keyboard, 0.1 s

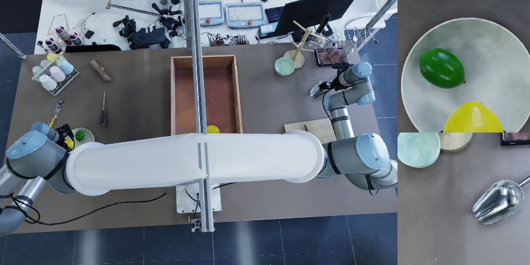R 742 1392 706, -6 99 16, 100 5 3, 88. L -804 1554 417, 0 100 0, 54 0 -84, 63. Camera 1633, 0 95 31, 100 0 0

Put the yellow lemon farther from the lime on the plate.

L> f6 x40
